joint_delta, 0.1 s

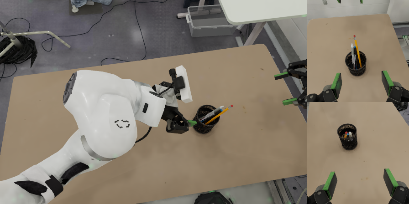R joints 23 -13 -49 -130 43 102 -117, 465 -442 202, 15 78 -61, 98 -18 1, 82. L joints -18 8 -28 -114 -62 145 91, 437 -143 219, -1 -79 -62, -100 0 1, 73. Camera 228 -1 752, 43 -7 -90, -16 -99 0

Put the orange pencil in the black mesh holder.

L500494501494497499502509
